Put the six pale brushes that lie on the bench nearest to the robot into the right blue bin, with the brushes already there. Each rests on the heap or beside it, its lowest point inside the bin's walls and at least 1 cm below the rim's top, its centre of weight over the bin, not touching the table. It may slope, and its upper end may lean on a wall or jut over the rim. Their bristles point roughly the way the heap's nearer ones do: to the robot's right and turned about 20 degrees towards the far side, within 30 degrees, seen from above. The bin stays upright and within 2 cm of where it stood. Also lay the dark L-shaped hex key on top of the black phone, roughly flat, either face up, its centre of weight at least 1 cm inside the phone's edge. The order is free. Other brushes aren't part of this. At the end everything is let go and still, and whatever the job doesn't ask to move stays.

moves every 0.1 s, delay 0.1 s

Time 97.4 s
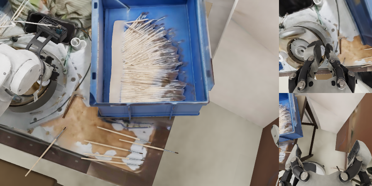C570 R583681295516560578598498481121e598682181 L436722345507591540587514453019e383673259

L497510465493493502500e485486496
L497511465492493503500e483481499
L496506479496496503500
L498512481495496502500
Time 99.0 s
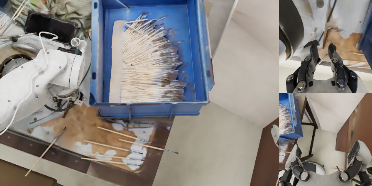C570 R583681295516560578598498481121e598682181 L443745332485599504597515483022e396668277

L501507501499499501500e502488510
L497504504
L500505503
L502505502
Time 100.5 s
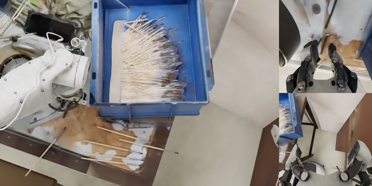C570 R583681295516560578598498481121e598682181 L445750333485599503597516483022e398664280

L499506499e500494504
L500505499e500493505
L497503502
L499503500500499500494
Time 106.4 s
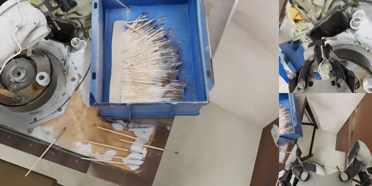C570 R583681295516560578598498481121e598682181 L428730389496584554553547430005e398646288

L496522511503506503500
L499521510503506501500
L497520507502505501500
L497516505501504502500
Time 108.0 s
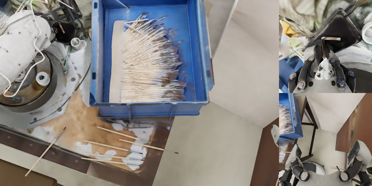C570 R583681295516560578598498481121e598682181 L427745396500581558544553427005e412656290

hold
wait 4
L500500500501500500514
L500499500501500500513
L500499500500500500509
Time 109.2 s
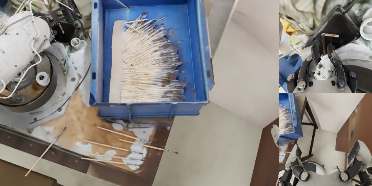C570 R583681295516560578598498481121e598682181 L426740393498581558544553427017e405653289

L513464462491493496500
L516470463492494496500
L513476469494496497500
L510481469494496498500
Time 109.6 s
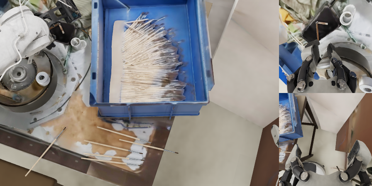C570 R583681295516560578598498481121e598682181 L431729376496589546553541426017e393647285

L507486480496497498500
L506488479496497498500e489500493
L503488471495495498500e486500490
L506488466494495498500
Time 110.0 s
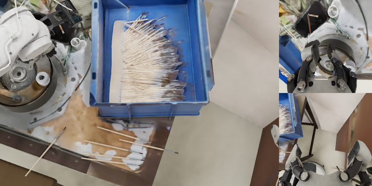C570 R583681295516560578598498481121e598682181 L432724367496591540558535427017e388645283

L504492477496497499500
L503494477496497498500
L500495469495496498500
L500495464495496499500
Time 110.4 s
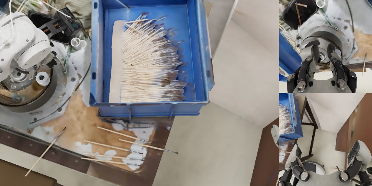C570 R583681295516560578598498481121e598682181 L433722356496594533563529428017e384643279

L500497475497497499500
L500501475496497499500
L498504468495496498500
L498505463494496498500
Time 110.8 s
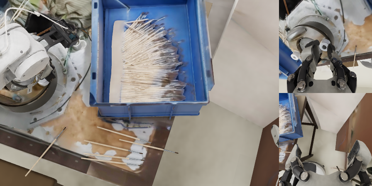C570 R583681295516560578598498481121e598682181 L433722344496596527567523429017e379642276

L498503475496497499500
L498506476497498499500
L497510470496497499500
L496513464495496499500
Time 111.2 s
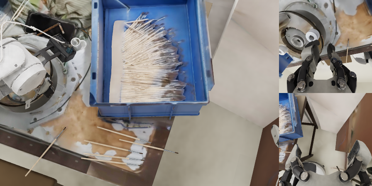C570 R583681295516560578598498481121e598682181 L432725332496598521571518431017e376641272

L497509475496498499500
L496510476496498500500
L496513471497497499500
L496517464496497499500
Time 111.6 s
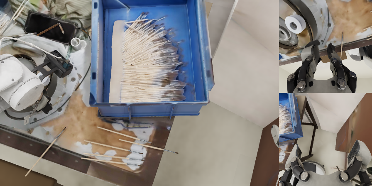C570 R583681295516560578598498481121e598682181 L431729322497599516574513434017e373640268

L497511475496498500500
L497511475496498499500
L496514471496497499500
L494518464495496499500
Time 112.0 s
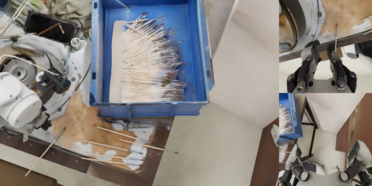C570 R583681295516560578598498481121e598682181 L429735311497599510576509436017e370640265

L497512476496497499500
L496513478496498500500
L497515478497497499500
L496515476496497499500
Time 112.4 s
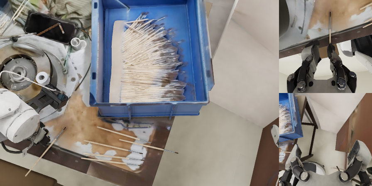C570 R583681295516560578598498481121e598682181 L428740301499600505579504439017e369640263

L497512481497498500500
L498509486498498500500
L499509490
L499509494
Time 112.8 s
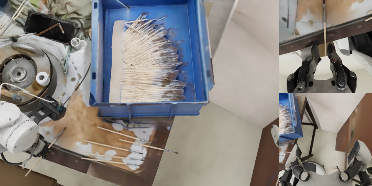C570 R583681295516560578598498481121e598682181 L427745295499600502580502441017e368640262

L499509496
L499507497
L499506497
L500506497
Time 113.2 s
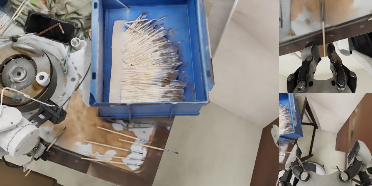C570 R583681295516560578598498481121e598682181 L427747294499600502580502441017e369641262

L500506497
L499506497499500500500
L499503498
hold
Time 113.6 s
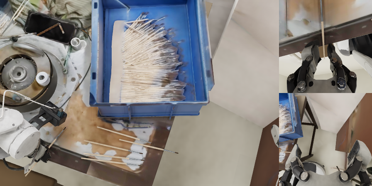C570 R583681295516560578598498481121e598682181 L427749294499600501581502441017e369642263

hold
hold
L500505500
L500510500
L499509500
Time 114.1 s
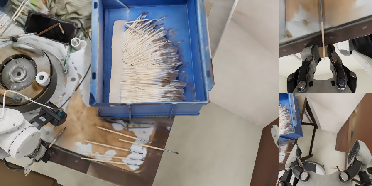C570 R583681295516560578598498481121e598682181 L427752294499600501581501441017e369643263

L499506500
L499504500500500500494
L500502500500500500494
L500502499500500500492
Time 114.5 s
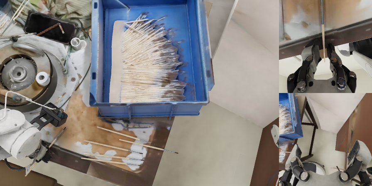C570 R583681295516560578598498481121e598682181 L427753294499600502581502441011e370643263

L500502498500500500493
L500502498500500500495
L499502499
L499502499
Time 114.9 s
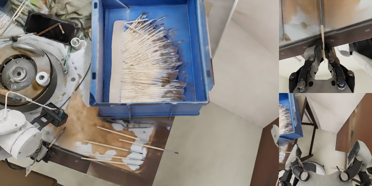C570 R583681295516560578598498481121e598682181 L427753294500600502581501441003e370643263

L499502499
L499495499
L499489499
L499480500
L501474503
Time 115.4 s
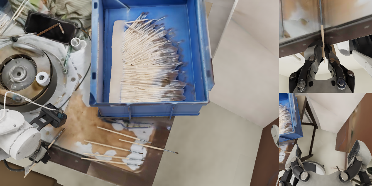C570 R583681295516560578598498481121e598682181 L427748293499600501581501441003e369641263

L506465512501503500500
L512458520502506501500
L518456527504507500500
L521459528504507500500
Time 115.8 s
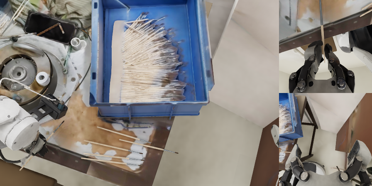C570 R583681295516560578598498481121e598682181 L430735298497600501577503436003e369639263

L518468524503505500500
L515475520503504499500
L507486511
L503494505
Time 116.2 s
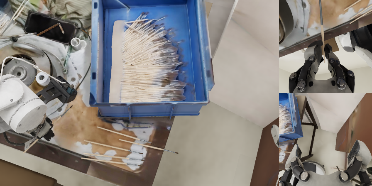C570 R583681295516560578598498481121e598682181 L435725305498600505573505431003e371639266

hold
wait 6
L507491506500503501500
L515482511501505501500
L529472520503508500500
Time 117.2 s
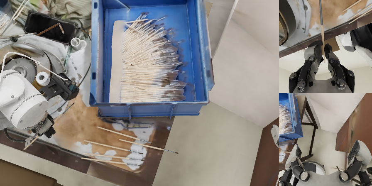C570 R583681295516560578598498481121e598682181 L439720308497600505569506428003e374639270

L535468524504510501500
L536473524504510501500
L532480521503508500500
L530483519502508500500e524490523
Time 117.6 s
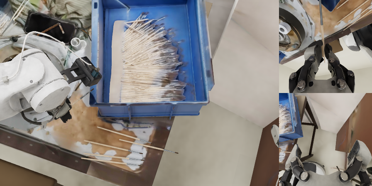C570 R583681295516560578598498481121e598682181 L451711315496600509560509420003e381640278

L518490512502505501500e515486515
L518493513503505501500
L526494514502506501500
L532493517502508501500
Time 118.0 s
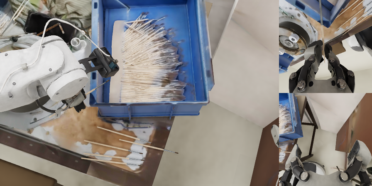C570 R583681295516560578598498481121e598682181 L461707321496599512553512416003e390637285

L520496511501505501500e519487513
L519499511501504501500e520486512
L526500516502505502500
L533501516502507501500
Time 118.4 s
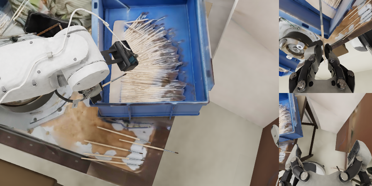C570 R583681295516560578598498481121e598682181 L472706327496599514544515412003e400634291

L520501510502504501500
L519504511502504501500e521488508
L526507515502506501500e529486509
L530507519502507501500
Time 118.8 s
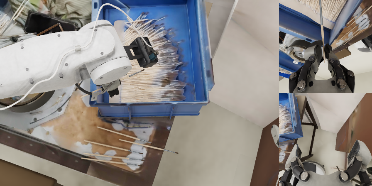C570 R583681295516560578598498481121e598682181 L481707331497599517538517409003e410632294

L518505512501503501500
L516510512502504501500
L520517516502508502500e528496504
L525522517502510502500e534497504
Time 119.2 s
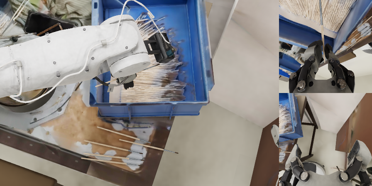C570 R583681295516560578598498481121e598682181 L490711337497598519530519406003e420631296

L512512513502505502500
L507517511502505501500
L508526514502508501500
L510534514502509502500
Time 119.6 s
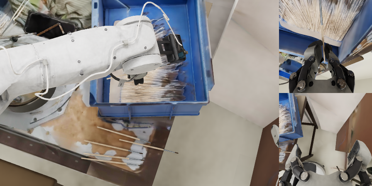C570 R583681295516560578598498481121e598682181 L495718343498597523519522404003e428632297

L505522509501505502500
L503520506501504502500
L503522508501504501500
L503525505500504501500
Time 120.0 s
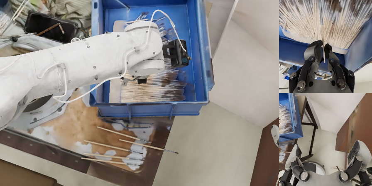C570 R583681295516560578598498481121e598682181 L498727347498597525511525404003e434637297

L501520504501503501500
L501514503
L501512501
L501511501
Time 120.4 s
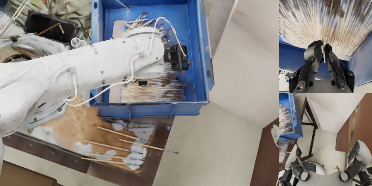C570 R583681295516560578598498481121e598682181 L499733349498597526509526404003e437640296

L500510500
L499509500
L500508500
L500508499
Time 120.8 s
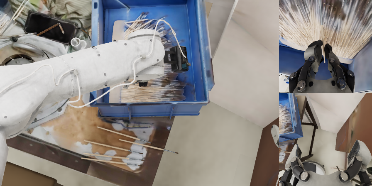C570 R583681295516560578598498481121e598682181 L499736349498597526509526404003e438642296

L500508499
L500507500
L500504500
L500502499
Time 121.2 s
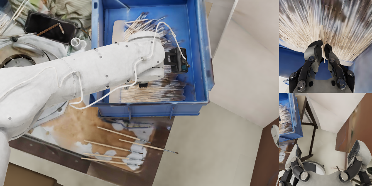C570 R583681295516560578598498481121e598682181 L499737349498597525509526404003e439643295

L500502499
L500502499
hold
hold
hold
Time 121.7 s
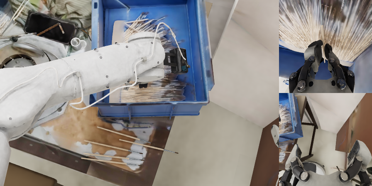C570 R583681295516560578598498481121e598682181 L499738349498597525509526404003e439643295

hold
L500500500500501500515
L500499500500501500514
L499486498500501500510
L498472496
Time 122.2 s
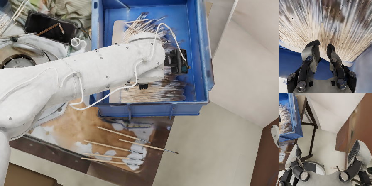C570 R583681295516560578598498481121e598682181 L498737348498597525507525404016e437641296

L497460485498503499500
L495456472495507500500
L493458463494508500500
L492461459494509499500
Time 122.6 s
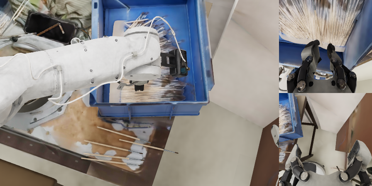C570 R583681295516560578598498481121e598682181 L496721338499598519501519402016e428633297

L491472462496507499500
L491482466498505500500
L490487466497504500500
L494491479498503500500
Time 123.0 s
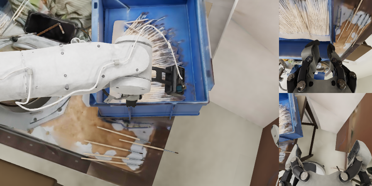C570 R583681295516560578598498481121e598682181 L492713322500599514493514401016e419628296

L493499481
L489505473499502500500e488492497
L485508466498503500500e486492497
L490504480
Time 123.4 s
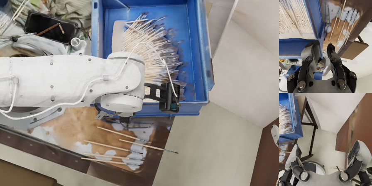C570 R583681295516560578598498481121e598682181 L488714312501599512491512401016e414626295

L491513486498503500500
L488522485497504500500
L483529479496504501500
L490519486497503501500
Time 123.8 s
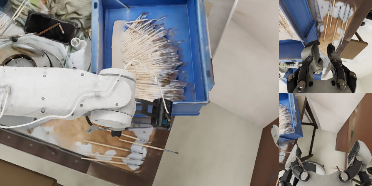C570 R583681295516560578598498481121e598682181 L483722306501600509486509401016e411628295

L491521490497503501500
L490528492498503500500
L485534489497503500500
L489522492497502501500
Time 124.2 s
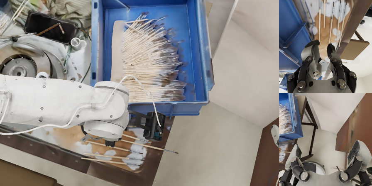C570 R583681295516560578598498481121e598682181 L480732302502600506482506402016e409632294

L491521494497502501500
L494523496498503500500
L492525494498502501500
L494520495498502501500
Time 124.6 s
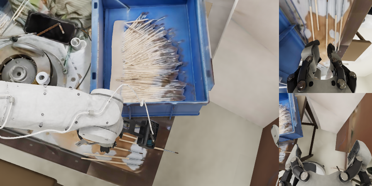C570 R583681295516560578598498481121e598682181 L477741300501600503479503402016e409636294

L495514496
L497512498
L498510499
L499509499
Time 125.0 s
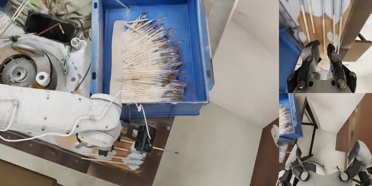C570 R583681295516560578598498481121e598682181 L475746299501600502477502403016e410639294

L499507499e498508498
L499506499e498508498
L499506500
L500506501
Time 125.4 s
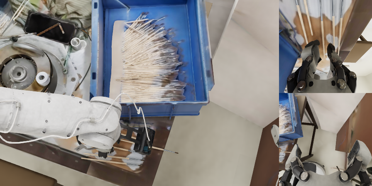C570 R583681295516560578598498481121e598682181 L475748299500600502478502403016e410641294

L500505500
L500503499
hold
hold
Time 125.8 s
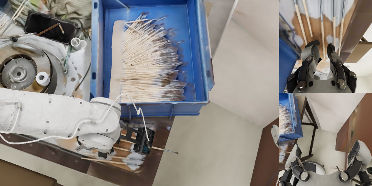C570 R583681295516560578598498481121e598682181 L475750299500600502477502403016e410642294

hold
L500505501
L501509501
L500509500
L500506500
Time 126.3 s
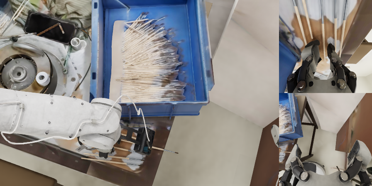C570 R583681295516560578598498481121e598682181 L475752299501600502477502403016e411643294

L500503500499501500494
L500502500499501500494
L499502499500500500492
L499503498500500500493
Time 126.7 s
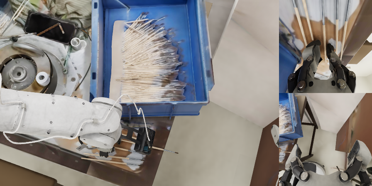C570 R583681295516560578598498481121e598682181 L476753300501600502477502403006e411643294

L499502498500500500495
L498502499
L498502499
L498502499
L498496499499500500504
L498490499
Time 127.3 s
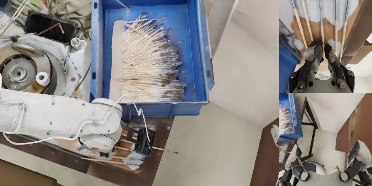C570 R583681295516560578598498481121e598682181 L475753299501600501477502403003e411643294

L499481500
L501475501
L508466507502498500500
L515459512504496499500
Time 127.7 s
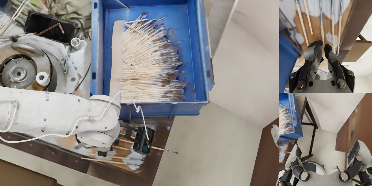C570 R583681295516560578598498481121e598682181 L475744299500600501478501402003e409639294

L521456518505496498500e501490501
L522458519505495499500e505492502
L519467515504496499500
L515475512503497499500
